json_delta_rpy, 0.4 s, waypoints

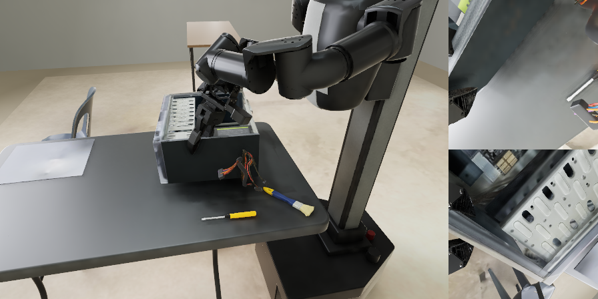R 429 -350 156, 61 -5 -79, 47 -78 41, 25. L 491 67 162, 39 5 -92, 71 62 33, 29. Camera 549 900 709, -15 -82 -55, -98 18 0

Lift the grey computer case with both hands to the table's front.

{"right": {"position": {"x": -11.3, "y": -2.2, "z": 14.0}, "rotation": {"roll": -0.9, "pitch": -2.0, "yaw": 1.2}, "grip": 0.00}, "left": {"position": {"x": -16.2, "y": -5.2, "z": 10.0}, "rotation": {"roll": -1.1, "pitch": -1.4, "yaw": 1.2}, "grip": 0.00}}
